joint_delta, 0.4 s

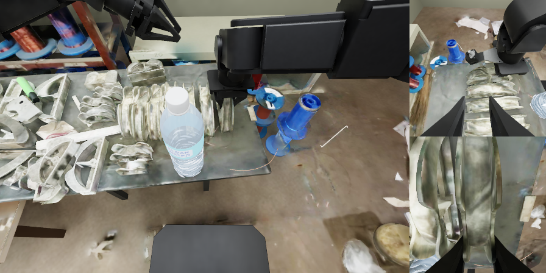R joints -78 15 97 -94 -106 -73 61, 544 -32 73, 0 0 -100, 11 -99 1, 30. L joints 79 -38 -81 71 80 -56 -35, 618 93 224, 2 -80 -59, -100 -3 0, 29. Torso joints 20. Base. Camera 219 25 456, 50 0 -87, 1 -100 0

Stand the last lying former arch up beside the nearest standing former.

R500500500502501500500515 L500500500500500500500501 B500500500
